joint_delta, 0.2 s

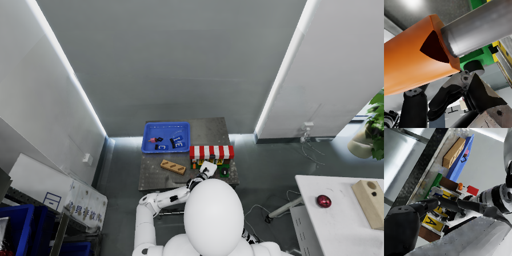R joints 7 -48 55 -133 102 38 -26, 253 -56 114, 79 52 -32, 6 45 89, 26, tips -4 112 212, -5 156 204, -15 117 145, -33 120 143, -51 125 142. L joints -58 11 -64 -110 -61 52 -63, 435 -74 53, -11 -57 -82, 87 -45 19, 32, tips 86 98 177, 88 161 182, 74 120 126, 90 121 117, 107 125 111. Camera -59 52 1117, 62 -1 -78, -1 -100 0

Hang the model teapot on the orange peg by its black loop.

R500500500500500500500506t500501500i500500500 L673512535423378500656493t500500500i500501500l500500500
